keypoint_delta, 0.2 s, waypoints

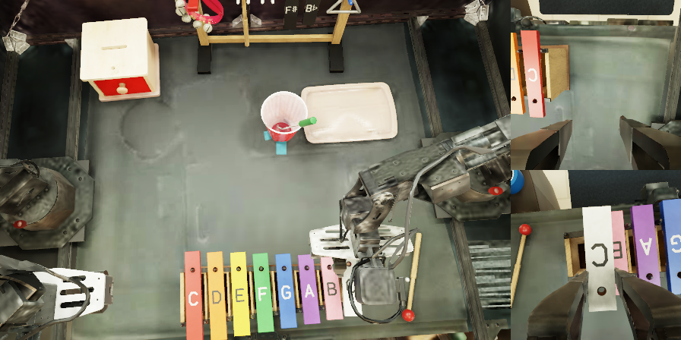R 151 673 18, 1 87 -50, -100 -1 -3, 27. L -252 598 -17, 12 99 -7, -99 11 -9, 45. Camera 854, -1 96 28, 100 1 0

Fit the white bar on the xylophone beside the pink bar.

R514522496480499501534500501 L465511504494497473502500486
